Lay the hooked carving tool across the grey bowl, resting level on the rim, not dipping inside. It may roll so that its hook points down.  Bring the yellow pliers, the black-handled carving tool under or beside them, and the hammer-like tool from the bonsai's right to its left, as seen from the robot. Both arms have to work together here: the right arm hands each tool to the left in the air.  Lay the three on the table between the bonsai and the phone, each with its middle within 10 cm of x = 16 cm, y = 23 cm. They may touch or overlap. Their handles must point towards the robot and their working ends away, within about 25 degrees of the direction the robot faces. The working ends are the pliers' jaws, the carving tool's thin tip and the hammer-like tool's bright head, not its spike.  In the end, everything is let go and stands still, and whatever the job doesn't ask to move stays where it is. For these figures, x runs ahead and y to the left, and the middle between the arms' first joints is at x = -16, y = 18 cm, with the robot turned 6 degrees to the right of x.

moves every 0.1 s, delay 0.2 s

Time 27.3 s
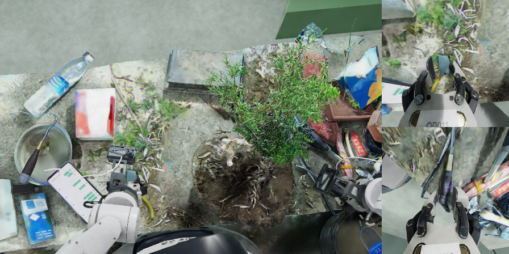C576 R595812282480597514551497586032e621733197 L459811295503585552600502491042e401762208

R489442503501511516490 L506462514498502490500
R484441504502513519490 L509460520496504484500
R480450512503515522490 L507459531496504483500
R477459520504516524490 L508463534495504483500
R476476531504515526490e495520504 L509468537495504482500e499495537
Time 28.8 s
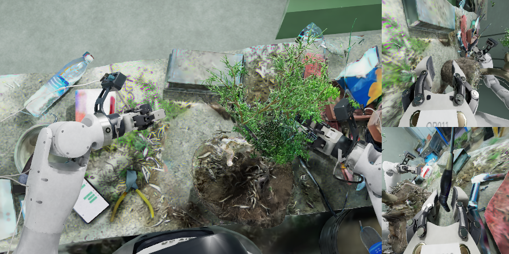C576 R557788330420518557550572548032e616750219 L483780333580545540553417485042e415765233

R441487518483484509490e475520548 L519495527498493478500
R443475513483484508490 L520491528499494477500
R444472511483485509490 L520491528498494478500
R446471515485490513490 L520492526497495481500
R448472522487496516490 L520494522498496484500
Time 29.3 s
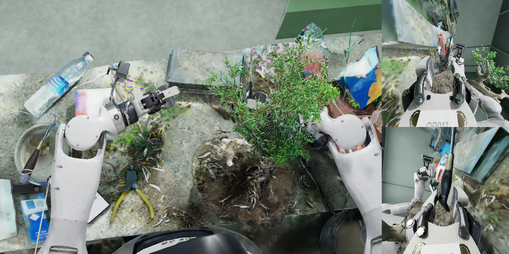C576 R527784338406517530525592529032e604761242 L493777346587511549516402492042e429767237

R462479517491499512490 L517497516499498491500
R475485512494500508490 L515499510499500497500
R490491508497500505490 L508497506
R498495504 L504498501
R502496502 L502499500
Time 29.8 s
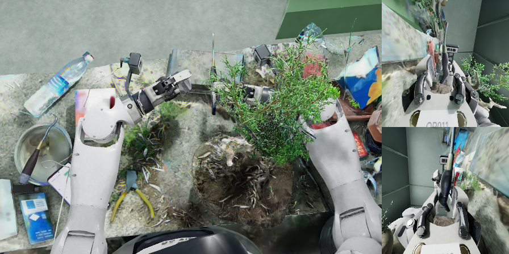C576 R510776345403504524507599515032e592766254 L500775353585499552502400495042e437765243

R501496501 L502499500
R501496501 L502499499
R501496501 L502499499
R501497501 L502499499
R501498501
hold
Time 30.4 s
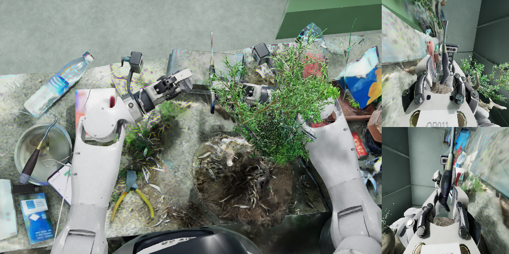C576 R510775346403502524506599514032e592766254 L501775354586499552502400494042e438765243

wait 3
L510500505
L520499510
L528496514499500500500
L530496517
L523497513
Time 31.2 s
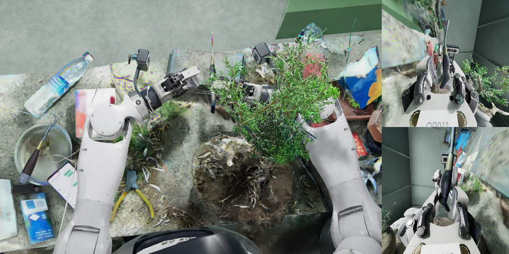C576 R510775346403502524506599515032e592766254 L508775357585500552502400495042e441763246

L513499508
L504501505500499501460
L501500502500499500460
L500499501500500500472
L500499500500500500480
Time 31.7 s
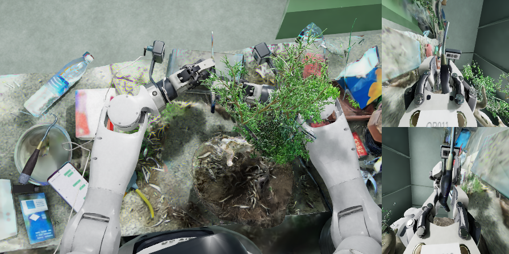C576 R510775346403502524506599515031e592766254 L514774360585500552503400496024e445760251

L500499500500500500480
L500499500500500500480
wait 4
R500501500500500500522
R500501500500500500522
R500501500500500500518
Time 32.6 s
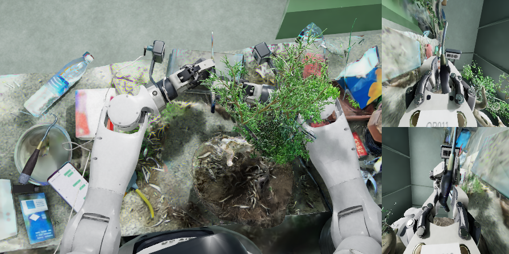C576 R510775346403502524506599515034e592766254 L514774360585500552503400496020e445760251

hold
hold
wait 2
R510500497501500499500 L491501495501499501490
R520500495502500498500 L483501489501499503490
R539503492510500493500 L475509478505496513490
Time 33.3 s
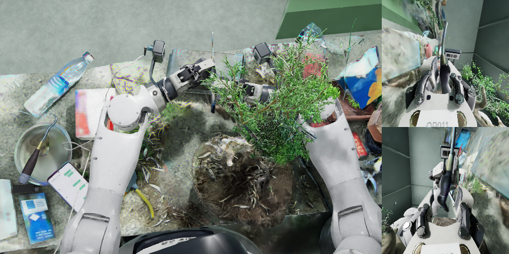C576 R511775346403502524506599515052e593765254 L514774360585500552503400495020e444761249

R551506489518499489500 L471514470510494521490
R557511492523498486500 L474518463512493524490
R556513494525497486500 L478521462513492526490
R559513502524499486500 L485517461510492528490
R562513509523501485500 L488512462506491529490
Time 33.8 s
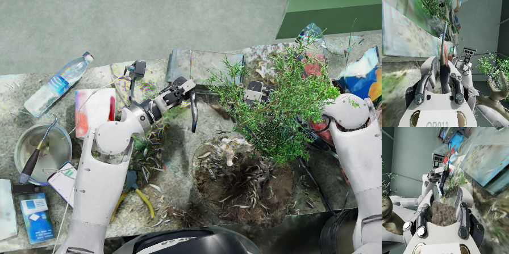C576 R535778341404513523523585548052e604759248 L499782346574521564541411482020e434769231

R558514514519506481491 L492502467500490528490
R553514516514510477491 L494499470495489528490
R534514506508513474494e516494472 L486498473493490528490
R519515500503516471500e515495466 L477502475491491527490
R504513492501515471500 L465506478492492526490
